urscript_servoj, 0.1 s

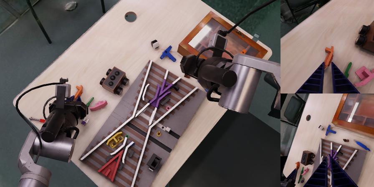R joints -18 -84 23 -119 -49 52 9, 434 -367 191, 61 -6 -79, -62 -65 -44, 10. L joints -58 13 -55 -40 43 20 78, 576 -22 27, 63 -42 -65, -55 -84 2, 18. Camera 169 -56 1024, 29 -16 -94, -48 -88 0
servoj([-0.3121, -1.4595, 0.4054, -2.0793, -0.8521, 0.9138, 0.1505]) # right
rq_move(231) # right
servoj([-1.0113, 0.2334, -0.9609, -0.6896, 0.7455, 0.3432, 1.3592]) # left
rq_move(211) # left

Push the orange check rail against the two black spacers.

rq_move(230) # right
servoj([-1.0402, 0.1998, -0.9821, -0.6020, 0.8253, 0.3058, 1.4220]) # left
rq_move(212) # left
